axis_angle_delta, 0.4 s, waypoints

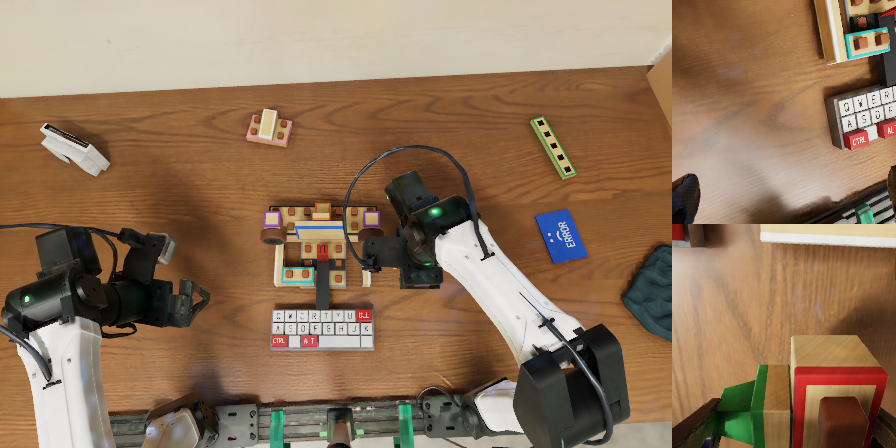R 261 -144 116, 3 2 -100, 100 -2 3, 63. L 207 250 201, 27 -35 -90, -22 -93 30, 92. Camera 48 -5 911, 35 0 -94, -4 -100 -1

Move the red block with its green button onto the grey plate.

right position: -5.5 9.2 0.7; rotation: 0.49 -0.19 -0.85 2.4; gripper: 2.3
left position: 0.0 0.0 0.0; gripper: 9.2
